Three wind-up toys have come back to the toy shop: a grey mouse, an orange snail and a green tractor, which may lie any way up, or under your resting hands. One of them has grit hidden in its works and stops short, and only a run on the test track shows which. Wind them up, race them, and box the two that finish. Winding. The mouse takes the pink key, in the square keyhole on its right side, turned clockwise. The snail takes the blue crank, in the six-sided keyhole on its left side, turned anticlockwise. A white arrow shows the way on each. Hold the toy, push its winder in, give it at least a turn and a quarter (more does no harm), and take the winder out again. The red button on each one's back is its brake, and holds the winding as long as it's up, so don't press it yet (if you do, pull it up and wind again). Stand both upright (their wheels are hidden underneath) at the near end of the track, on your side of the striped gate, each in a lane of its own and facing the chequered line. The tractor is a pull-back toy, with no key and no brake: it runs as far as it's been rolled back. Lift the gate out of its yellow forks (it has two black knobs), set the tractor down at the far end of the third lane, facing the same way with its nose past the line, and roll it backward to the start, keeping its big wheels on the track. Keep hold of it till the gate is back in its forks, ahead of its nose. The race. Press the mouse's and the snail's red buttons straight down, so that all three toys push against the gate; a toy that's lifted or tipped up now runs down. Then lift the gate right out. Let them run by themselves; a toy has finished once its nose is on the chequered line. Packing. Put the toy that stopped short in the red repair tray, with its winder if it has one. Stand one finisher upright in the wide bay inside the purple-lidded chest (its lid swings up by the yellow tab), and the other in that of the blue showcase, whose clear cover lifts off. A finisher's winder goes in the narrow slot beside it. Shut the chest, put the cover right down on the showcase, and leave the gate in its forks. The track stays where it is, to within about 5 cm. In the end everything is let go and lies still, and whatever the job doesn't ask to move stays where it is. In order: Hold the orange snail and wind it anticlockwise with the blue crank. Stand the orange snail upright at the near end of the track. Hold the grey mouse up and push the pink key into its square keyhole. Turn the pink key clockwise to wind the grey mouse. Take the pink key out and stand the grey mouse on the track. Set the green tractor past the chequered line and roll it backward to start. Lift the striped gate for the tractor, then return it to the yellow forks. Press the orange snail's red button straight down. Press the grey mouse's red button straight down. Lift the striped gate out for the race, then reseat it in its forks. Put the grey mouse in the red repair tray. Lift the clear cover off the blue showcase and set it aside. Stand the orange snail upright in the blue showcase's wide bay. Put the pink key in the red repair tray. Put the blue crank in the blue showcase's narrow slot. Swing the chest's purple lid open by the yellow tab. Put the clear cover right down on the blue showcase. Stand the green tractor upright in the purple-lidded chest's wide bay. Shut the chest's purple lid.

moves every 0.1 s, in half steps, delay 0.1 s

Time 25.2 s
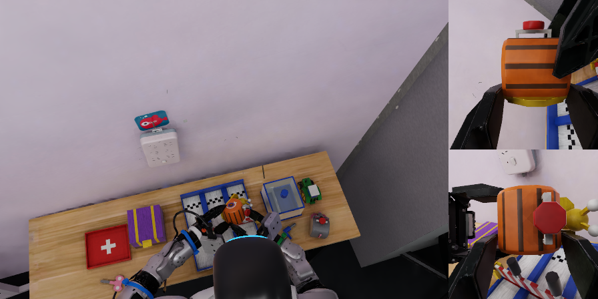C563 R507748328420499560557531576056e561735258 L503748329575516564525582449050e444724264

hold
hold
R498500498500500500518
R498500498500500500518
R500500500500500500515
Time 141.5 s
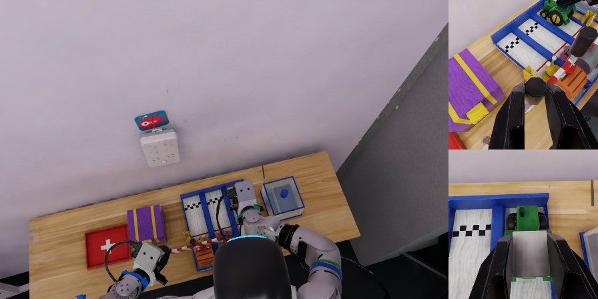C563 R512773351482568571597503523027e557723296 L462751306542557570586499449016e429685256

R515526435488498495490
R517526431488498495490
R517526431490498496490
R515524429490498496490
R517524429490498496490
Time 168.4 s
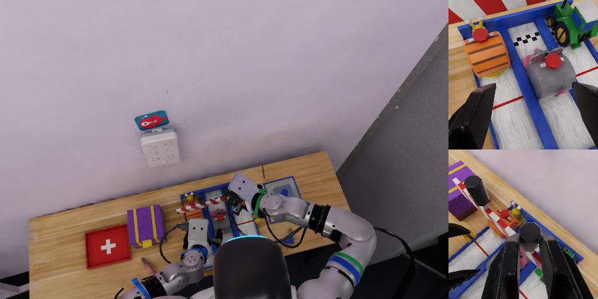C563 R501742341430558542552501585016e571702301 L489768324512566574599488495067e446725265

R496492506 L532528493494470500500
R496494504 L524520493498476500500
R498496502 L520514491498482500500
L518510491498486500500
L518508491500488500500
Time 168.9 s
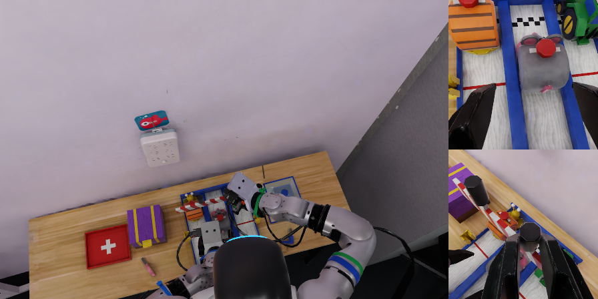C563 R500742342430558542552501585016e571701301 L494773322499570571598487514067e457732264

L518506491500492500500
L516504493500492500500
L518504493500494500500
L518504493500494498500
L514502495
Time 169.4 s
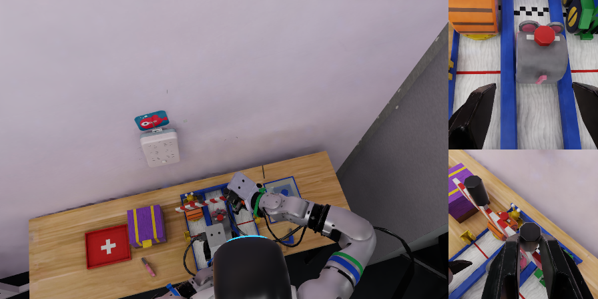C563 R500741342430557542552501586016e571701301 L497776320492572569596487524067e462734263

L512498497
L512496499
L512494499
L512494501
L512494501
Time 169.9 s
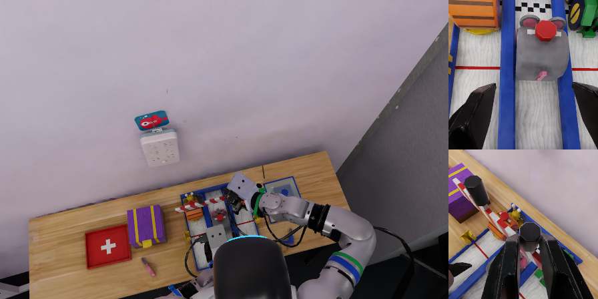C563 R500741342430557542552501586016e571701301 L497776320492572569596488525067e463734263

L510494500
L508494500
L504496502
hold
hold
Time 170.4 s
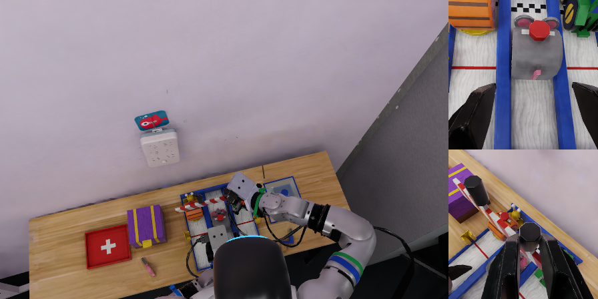C563 R500741342430557542552501586016e571701301 L498775320493571570596487524067e463734263

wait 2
L499512512
L499520520500502500500
L497526524
L495524518
L495520516
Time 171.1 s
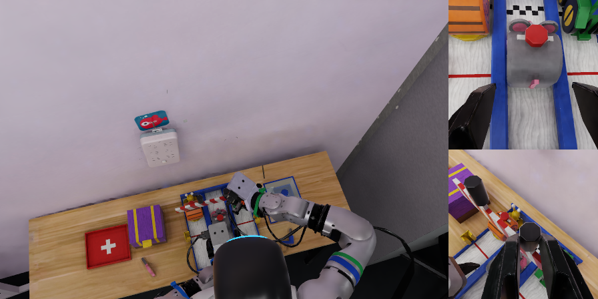C563 R500741342430557542552501586016e571701301 L498778324494571570597487522067e464734265

L495516514
L495514514
L495514512
L495514512
L495512512
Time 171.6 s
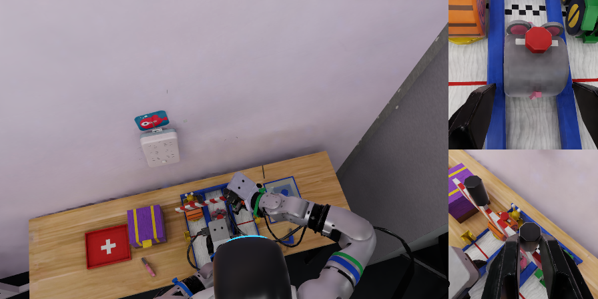C563 R500741342430557542552501586016e571701301 L498781326493571570597487522067e465734267

L496508508
L496504504
hold
hold
L498502502500500498460
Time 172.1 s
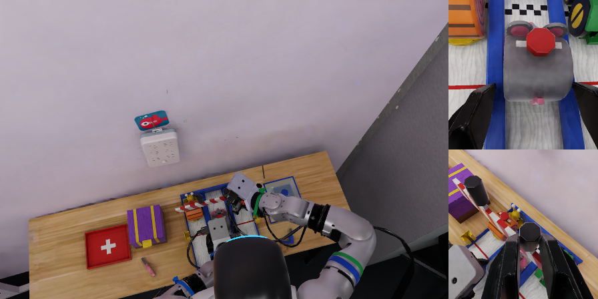C563 R500741342430557542552501586016e571701301 L498782327493571570597488522067e466734267

L498502502500500498460
L498502500500500498460
L498502500500500500460
L498500500500500500460
L498500500500500500460
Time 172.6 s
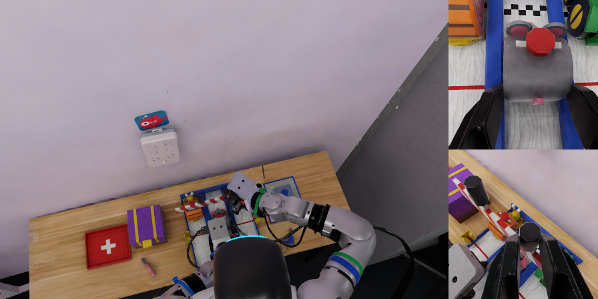C563 R500741342430557542552501586016e572700301 L498782327494571570597486522052e465734267

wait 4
R517458515 L494470498
R533414530 L490438498500498502490
R542386536 L480402495
R539386530 L472388495500498496490
R527432519 L470392493502500494490
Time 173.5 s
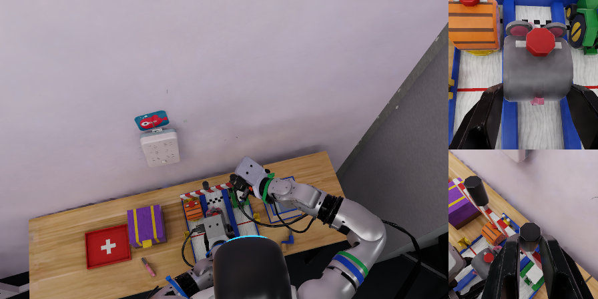C563 R505726347430557543551499586016e574693301 L494772326492572569597489523052e461733267

R514476509 L470406493
R506502502 L468416493502498496490
L480444497
R504502502 L468452495
R504500502 L452454490
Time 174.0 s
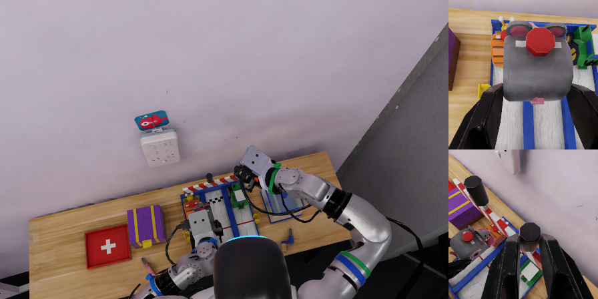C563 R508720349429557542551500586016e574688300 L486755324493572569596487524052e450728266

L439450487504496498490e453470472
L439462485504498496490e454464460
L433472487
L422478488
L456480498506498494490
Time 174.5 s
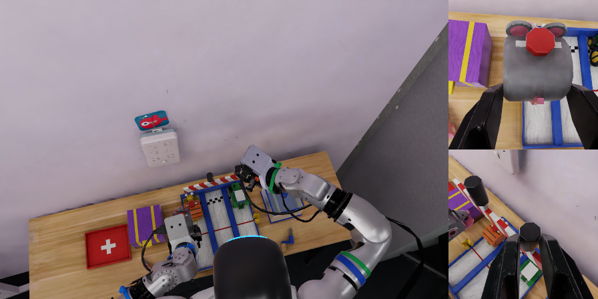C563 R508719349429557542551501586016e574688300 L470751318491574567596489525052e440719258

L452482500506496496490
L442484497508498496490
L416488490
L446482503508498498490
L442480509510498500490
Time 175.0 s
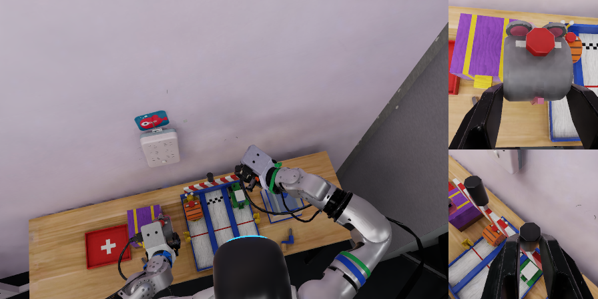C563 R508720349430557542552501586016e574688300 L457750314491574566596488527052e433706248

L434482507510500498490
L410488498506498504490
L437480511510498502490
L435482515512498503490
L427490511510500502490
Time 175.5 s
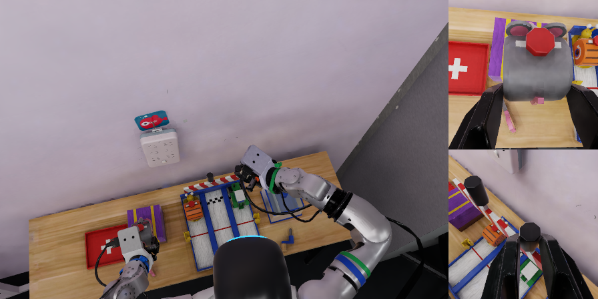C563 R508720349430557542552501586016e574688300 L446750312492574567596487526052e432696244

L408498504506500506490
L411512510508502506490
L418530508506502506490
L426542505504502506490
L434556499
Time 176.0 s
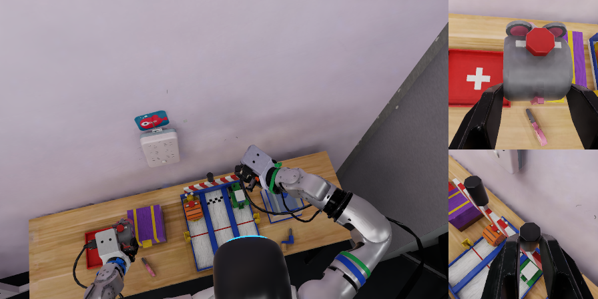C563 R508720349430557542552501586016e574688300 L430756312494572569596486524052e432697243

L442562499
L448564498502500504490
L458546494
L464538494500500506490
L470532499502500506490
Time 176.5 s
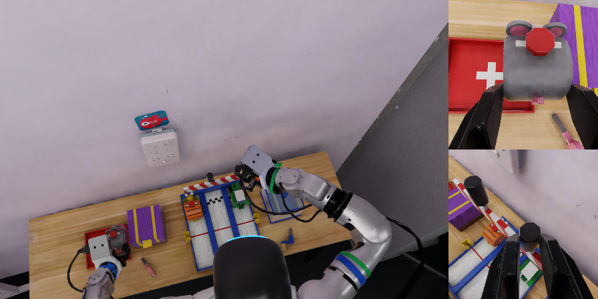C563 R508720349430557542552501586016e574688300 L424768312495572569596485523052e433705246

L472530503504500506490
L472524501502500506490
L474518501502500506490
L476512501502498506490
L478508501504498506490
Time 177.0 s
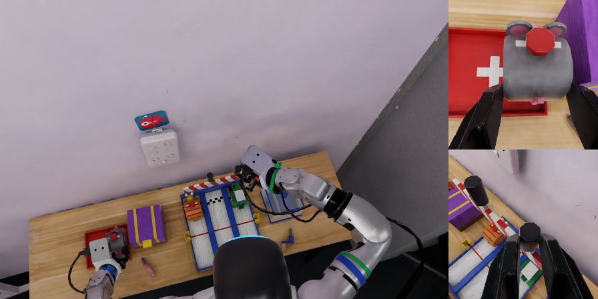C563 R508720349430557542552501586016e574688300 L422776311496572569597486521052e435711249

L478506501504498504490
L478506503
L478506503
L482502503502498506490
L482496501502498506490
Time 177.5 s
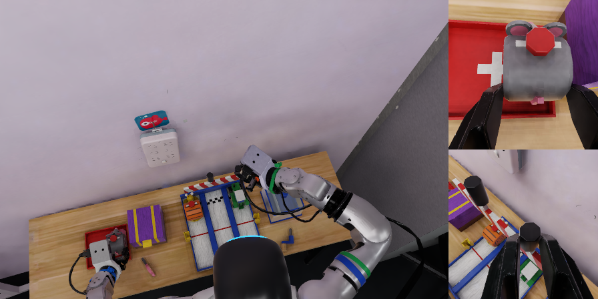C563 R508720349430557542552501586016e574688300 L421779311496572569597486521052e436713250

L484492503
L484490503
L484490503
L484490503
L486492503
L488494501
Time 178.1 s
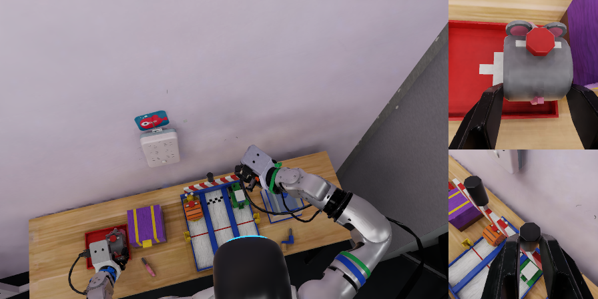C563 R508720349430557542552501586016e574688300 L420779312494572569597487522052e436714250

L492496502
L496498502
hold
hold
hold
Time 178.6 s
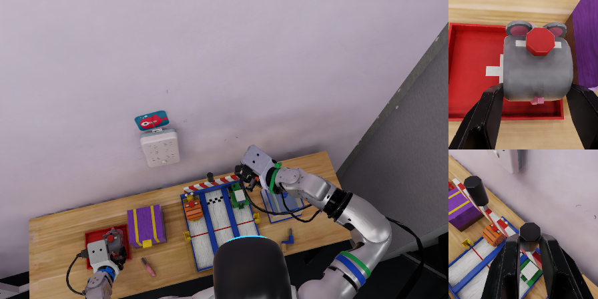C563 R508720349430557542552501586016e574688300 L419779312493572570597488522052e436714250

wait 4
L500506500
L500512500502502500490
L500518500
L502522496
L502522494
L502522494
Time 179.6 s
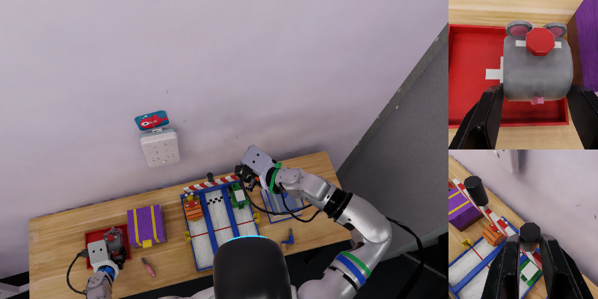C563 R508720349430557542552501586016e574688300 L418781312493570571597488521052e437716252

L504516494
L504510496
L506506496
L506506496498502498520
L506506498498502498520
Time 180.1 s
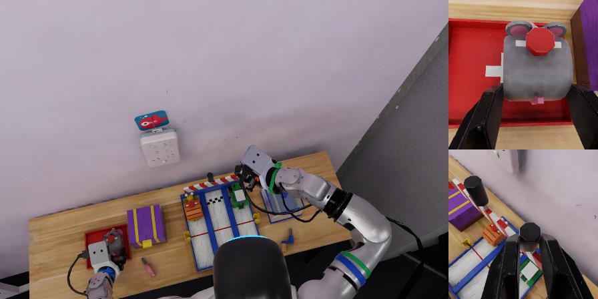C563 R508720349430557542552501586016e574688300 L418782312493570571597488521054e438717253

L506506496498500498516
L504510490
L504508492
L502506496
L502504496
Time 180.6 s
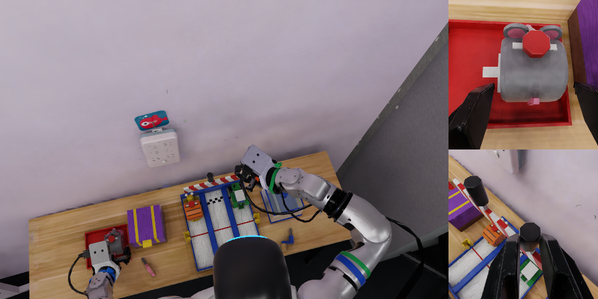C563 R508720349430557542552501586016e574688300 L418783312494570571597487520070e438717253

hold
hold
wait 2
R499528488502492498490 L500492490
R495556476502484496490 L499482482
R493574468502478494490 L497472480
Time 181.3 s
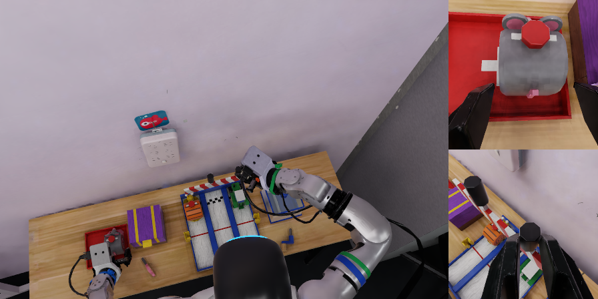C563 R508722348429558540550501586016e575689300 L419783310495571570597487520070e438716252

R493550476502484496490 L494474494
R491550476502488500490 L492476492
R489560471504490502490 L487476485
R488574463504490502490 L483472479
R489550473504492502490 L488476489
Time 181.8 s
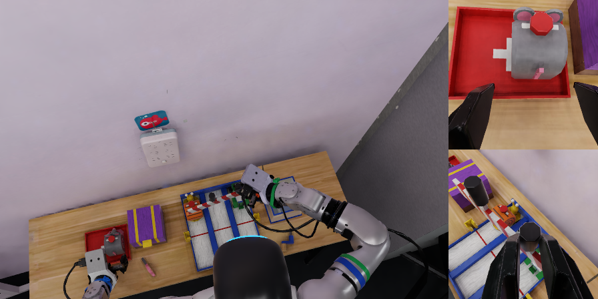C563 R508739341426559534542501591016e576697298 L417779304494572569597488521070e436712247

R489550473504498502490 L492482502
R489560471502504502490 L496488508
R490570465500506502490 L494492504
R491550474 L494492504
R493542480502504502490 L494494504
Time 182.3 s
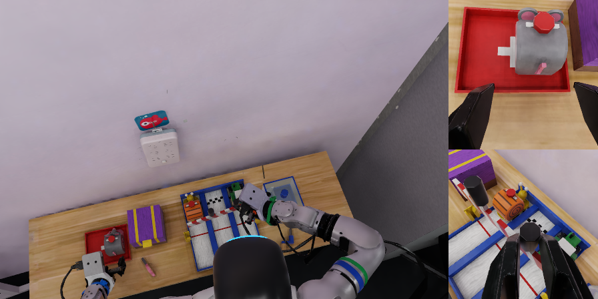C563 R506750336426558536544501590016e576704296 L417777304494571570597487521070e436710245

R495540484502506500490 L496496502
R493540482500506500490 L498498500
R495534484500504500490 L498498500
R495528484500504500490
R495524486
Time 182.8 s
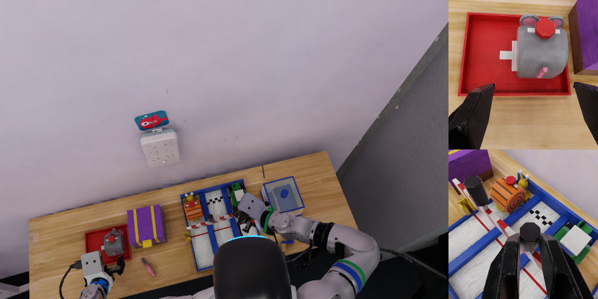C563 R506758334429557540549500587016e575710295 L416776304494570571597487521070e436710245

R493520486498500500490
R495520486498500500490
R495520484e497520488
R495520484498500500490e497520488
R494512490
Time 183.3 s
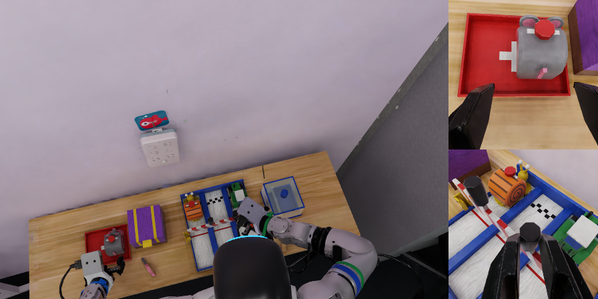C563 R506763332430558542552501585016e574713293 L416776304494570571597487521070e436710245

R492504494
R492504490
R492504490
R494502490
R495502488
R494502490
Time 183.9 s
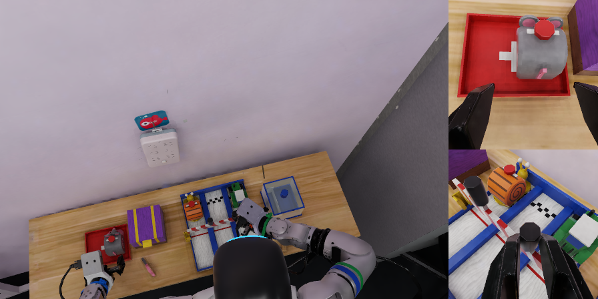C563 R506763332430557542552500585016e573714293 L416776304494570571597487521070e436710245

R496502492
R498502496
hold
hold
hold
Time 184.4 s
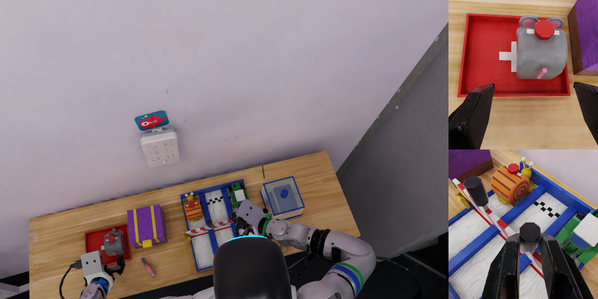C563 R505763332430558542551501586016e573714292 L416776305494570571597487521070e436710245

hold
R500506500502502502490
R500512500
R502510502
R504510504
R502514502
R502512502
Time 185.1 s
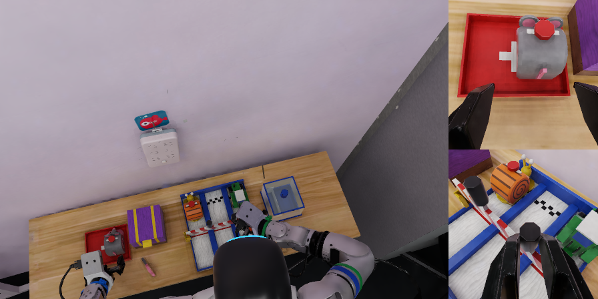C563 R505766331430557543552500585016e573716292 L416776305494570571597487521070e436710245

R502512502
R502514502
R500514500
R502514502
R502514502
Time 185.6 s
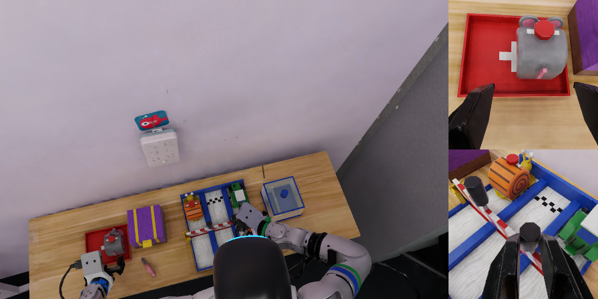C563 R505768331430557543552500585016e572717292 L416776305494570571597487521070e436710245

R502512500
R502512502
R502514500
R502512500
R502506502
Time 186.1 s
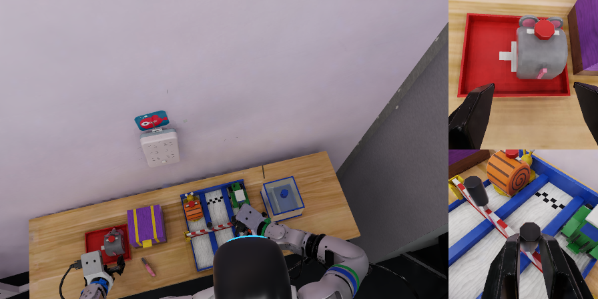C563 R505771331430557543552501585016e571719291 L416776304494570571597487521070e436710245

R502504500
hold
hold
hold
hold
hold
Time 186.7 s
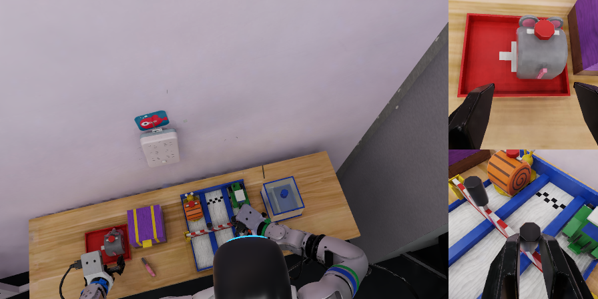C563 R505771331429556542552501585016e570719291 L416776304494570571597487521070e436710245

hold
R502502500500500500520
R502502502500500500520
R502500500500500502515
hold
R498496498
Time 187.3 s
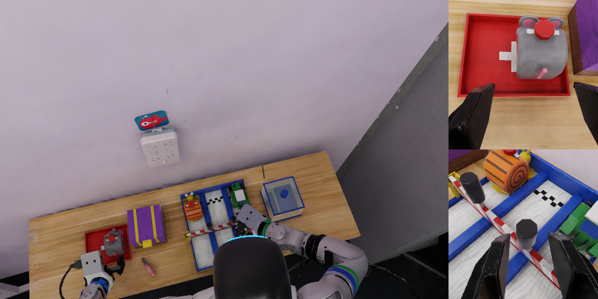C563 R506772332429556543552500585034e571719291 L416776304494570571597487521070e435709245

hold
hold
R516474497506496500500 L525468513494500500500
R530450493512492501500 L553436526488498499500
R542440504516488501508 L578434540484498495500
R539444514516486501508 L586450546486498493500
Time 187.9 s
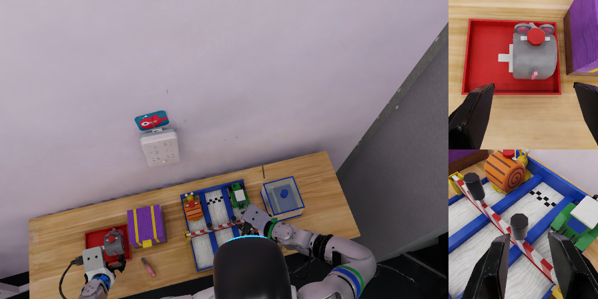C563 R510767331429555543550497587035e575716290 L420770306492574566597491522070e434704245

R539452524516488501505 L574466537486496493500
R549462530510492498500 L573478533486496495500
R560472535506496494500 L573488533484496497500
R574480541502502492500 L577496534482498497500
R551484532 L555506515484500497500
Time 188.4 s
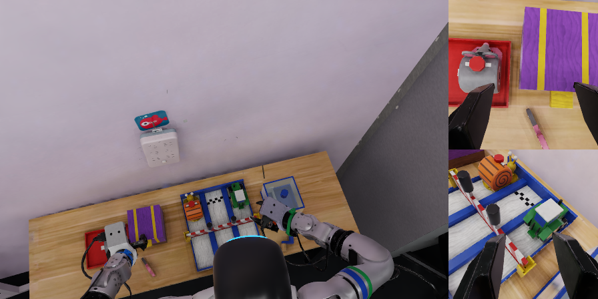C563 R523759336428555541543489590041e581708288 L437763317492581558596491526070e432703252

R553490532496506498500 L554508510482498497500
R562494535492508496500 L559508517482498497500
R582496544490510494500 L577504530482498495500
R559494533494508496500 L553506514484500497500e520544539
R563498531492510498500 L549508514484498499500e526546541
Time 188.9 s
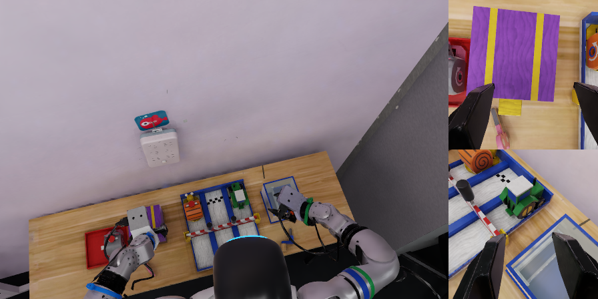C563 R535760341430560540545493589041e582705288 L449763322493587549596492528070e434710261

R571500529488512499500 L553504522484498499500
R586502536484516497500 L568498537484498499500
R563498527488514499500 L549504518484500499500
R535494520496508500500 L551514516484500499500e544534546
R516494511 L557518525484500499500
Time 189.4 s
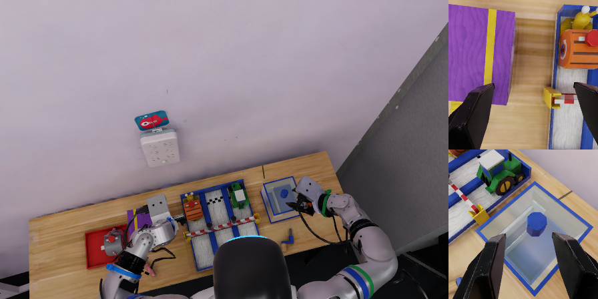C563 R547761345434565538550501587041e581705289 L460764326492592538595495531070e441718272

R508494510 L564514535486498499500
R506492510 L541512522490500502500
R506494510 L533516516492500502500
R506492510 L531516517494502502500
R506494510 L535516522496502500500e545516524
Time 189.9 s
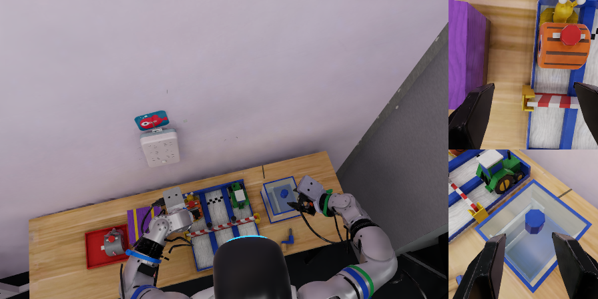C563 R548761345434565538550501586041e581705289 L470769331493596528594497533070e450723280

R502496506 L529514517496502500500e543516518
R502498504 L523508517
L513504519500502504500
L521502519
L523500517
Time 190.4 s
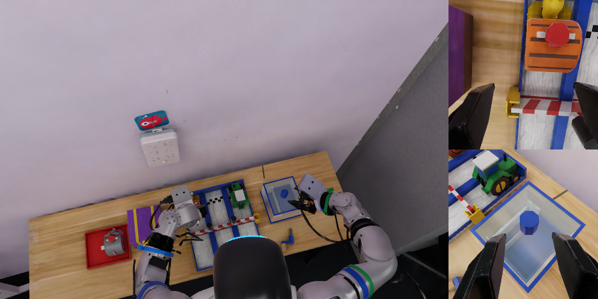C563 R548760346434564539551501586041e581705289 L474773332492597523594499534070e456726284

L525502515502504500500e532506511
L525500517e533506512
L519496515
L505490514
L511488515
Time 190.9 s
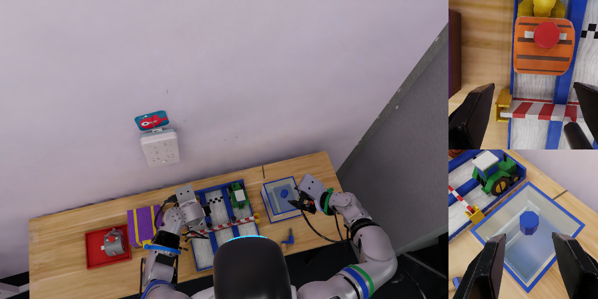C563 R548760346434564539551501586041e581705289 L476775333492597522594500535070e460727285

L515490513
L515490513
L515488513
L512492509
L508494506
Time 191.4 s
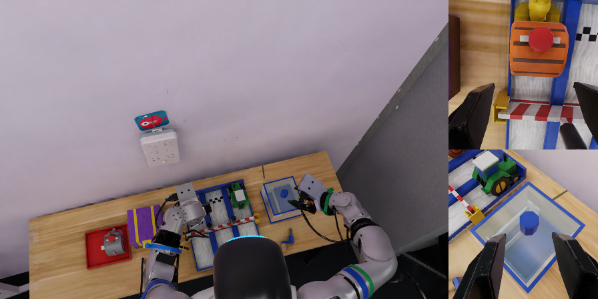C563 R548760346434564539551501586041e581705289 L477774334492597523594499534070e461726285

L506496504
L504498502
hold
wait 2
R492510506498502500500 L496520506498498500500
R483518511 L493534512
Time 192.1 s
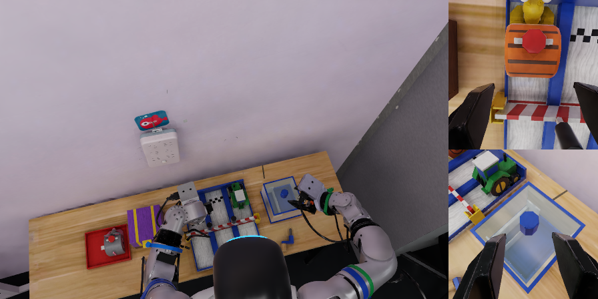C563 R548761346434564539551501586041e581705290 L478774335493597524595499533070e461726286

R487518511 L489540512
R494518510 L492536508
R496518506 L494532506
R494516506 L494528504
R496512504 L494524504
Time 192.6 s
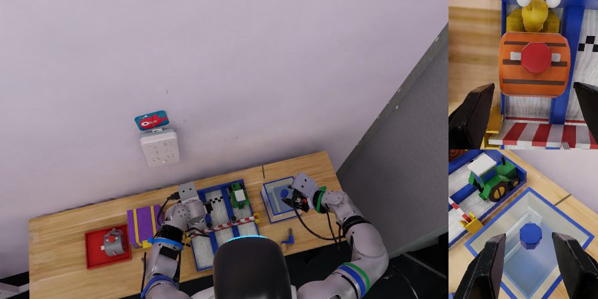C563 R544764349434564539552502585041e578708292 L477781337493597523594499533070e462725288

R496512504 L496514502
R494514504 L496506502
R494514506
R494512504
R498508502
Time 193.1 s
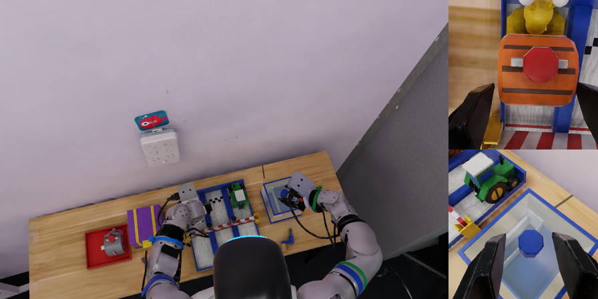C563 R542766350434564539553502585041e576710293 L477783337492597523594499533070e463724289

R500504500
R502502498500500498460
R502502496500498498460
R502502496500498498473
R504502496500500498481
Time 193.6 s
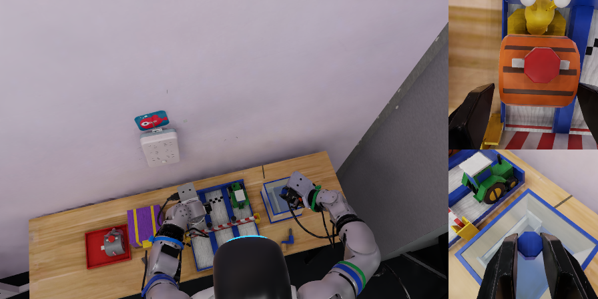C563 R542766350434564540553502585020e575710294 L476783337492597523594500534070e463724289

R504502498500500498481
R504502498500500498481
R504502498
hold
hold
L500500500500500500460
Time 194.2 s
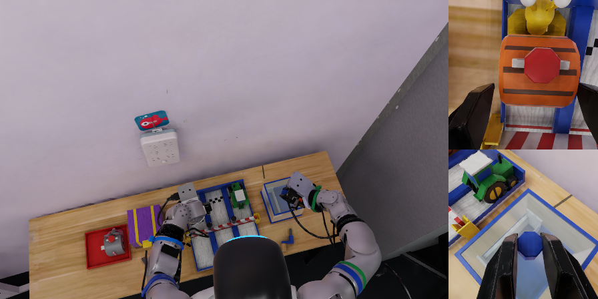C563 R542766350435564540553501585020e575710293 L476783337492597523594500534070e463724289

L500500500500500500460
L500500500500500500460
L500500500500500500460
L500500500500500500460
L500500500500500500460
